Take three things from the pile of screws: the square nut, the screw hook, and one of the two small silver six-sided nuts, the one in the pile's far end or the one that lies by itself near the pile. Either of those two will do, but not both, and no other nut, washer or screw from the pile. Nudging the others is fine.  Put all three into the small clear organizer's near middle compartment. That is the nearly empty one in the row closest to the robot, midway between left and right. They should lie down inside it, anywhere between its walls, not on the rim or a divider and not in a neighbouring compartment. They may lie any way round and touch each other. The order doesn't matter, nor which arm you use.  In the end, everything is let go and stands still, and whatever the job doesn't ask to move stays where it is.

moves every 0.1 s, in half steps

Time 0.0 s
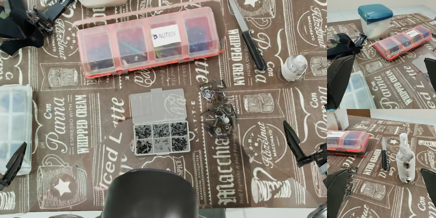C581 R569693281463527589593505537082e557702214 L431675269543525587590496457082e426694213

R479502508489492489460
R457504518480484480460
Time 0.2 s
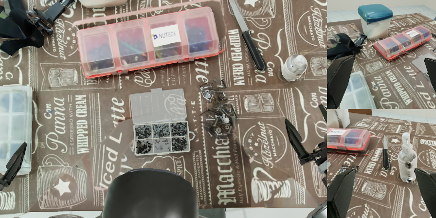C581 R567693281461531587592503540057e558702214 L431675269543525587590496457082e426694213

R442506523473480472460
R440508524473480472471e552458521
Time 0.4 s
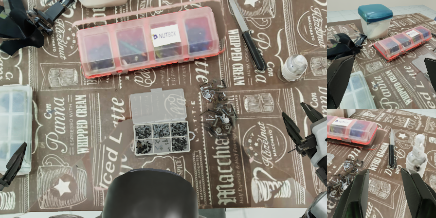C581 R562693284460542581589497546029e563698216 L431675269543525587590496457082e426694213

R440512524471480473484e553450531
R436514522470478477495
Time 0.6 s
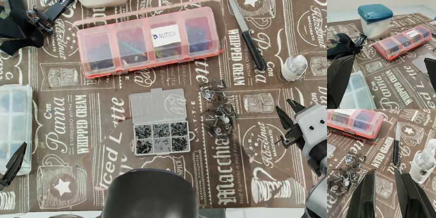C581 R557694286459552575585493552019e568694219 L431675269543525587590496457082e426694213

R438516522470480477500
R444522519470482475500
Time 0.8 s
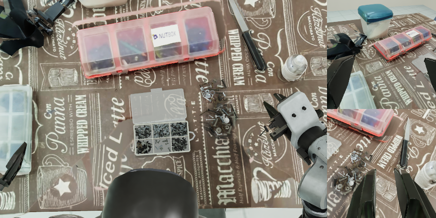C581 R551694289459562567580490559019e571689226 L431675269543525587590496457082e426694213

R445526517468482475500
R447530517468482475500
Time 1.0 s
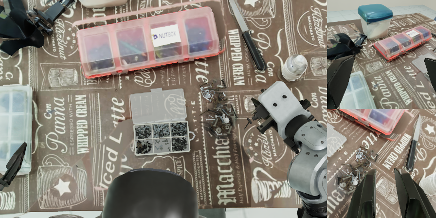C581 R545695291460570559575488565019e572684233 L431675269543525587590496457082e426694213

R451534517465484473500
R453538516465484471500
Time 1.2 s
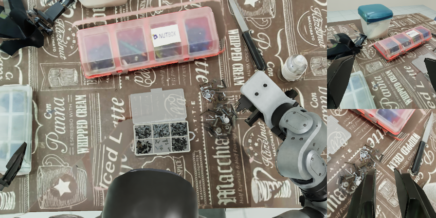C581 R541697293463578551569487571019e572678240 L431675269543525587590496457082e426694213

R455542514465484471500
R453546508463484473500
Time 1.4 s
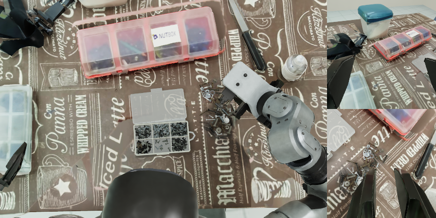C581 R535700295467585541563487577019e571671247 L431675269543525587590496457082e426694213

R457550508463484473500
R463550511465484471500
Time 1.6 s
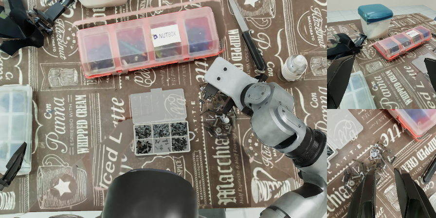C581 R531704295473592529556491582019e566667254 L431675269543525587590496457082e426694213

R469552515469484471500
R476550520473484468500
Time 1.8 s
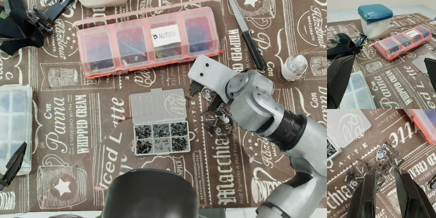C581 R527709296479596518550495586019e561664259 L431675269543525587590496457082e426694213

R480548520475486470500
R484540522479486472500
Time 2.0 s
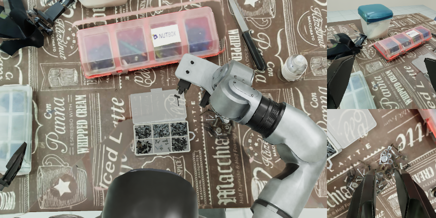C581 R524714296487599508544499590019e555663264 L431675269543525587590496457082e426694213

R494528519488492479500e448478527
R498520520495496486500
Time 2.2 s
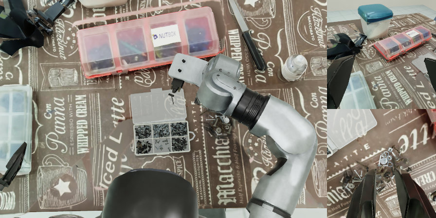C581 R524717297494600503541500591019e550662266 L431675269543525587590496457082e426694213

R495516514495498492500
R489512515498496496500
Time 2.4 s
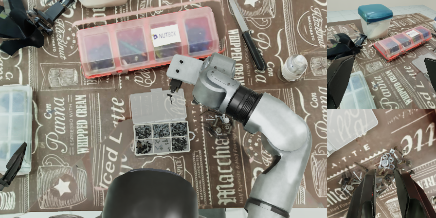C581 R523720297497600500540502592019e548662267 L431675269543525587590496457082e426694213

R490504517500498496500
R492500519502498498500
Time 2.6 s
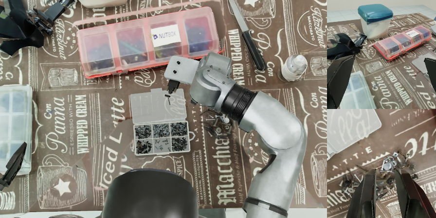C581 R523722297498600497539504592019e546663267 L431675269543525587590496457082e426694213

R494498521504498496500
R494498521
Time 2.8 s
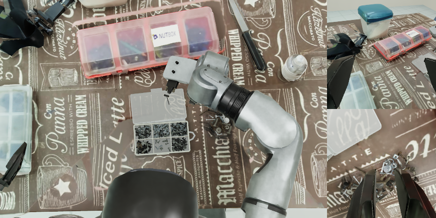C581 R522723297499600496538504592019e545663268 L431675269543525587590496457082e426694213

R492498521504498498500
R494494519
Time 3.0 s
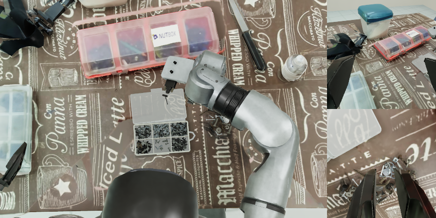C581 R522724298500600495537505593019e543664268 L431675269543525587590496457082e426694213

R495490516
R495486516506500499500
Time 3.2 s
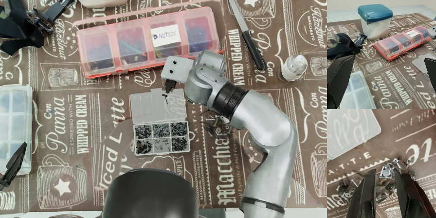C581 R522725298500600495537505593019e543664268 L431675269543525587590496457082e426694213

R495486516506500499500
R495484516508500499500
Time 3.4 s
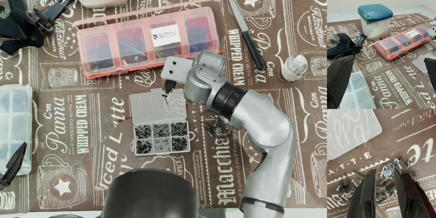C581 R522725298501600494537505593019e543664268 L431675269543525587590496457082e426694213

R496482518508500501500
R495482516508500501500
R496482518508502501500
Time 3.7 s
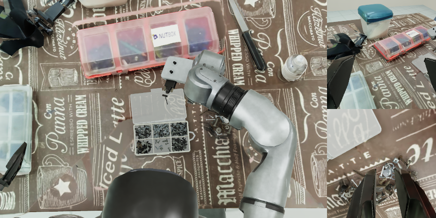C581 R522725298501600494537505593019e543664268 L431675269543525587590496457082e426694213

R496482518508502501500
R493482517506502501500
R493484517506500501500
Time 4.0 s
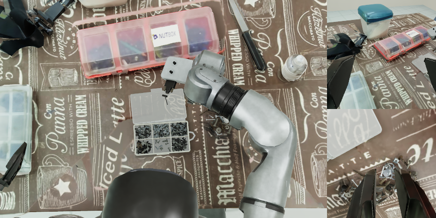C581 R522725298501600494537505593019e543664268 L431675269543525587590496457082e426694213

R493484517508500501500
R495484516508500501500
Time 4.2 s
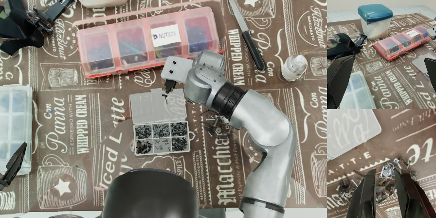C581 R522725298501600494537505593019e543664268 L431675269543525587590496457082e426694213

R493482517508500501500
R498496520510502501500
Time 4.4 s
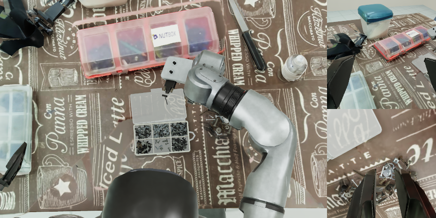C581 R522725298501600495537505593019e543664268 L431675269543525587590496457082e426694213

R502506524514504503500
R500504522512502503500
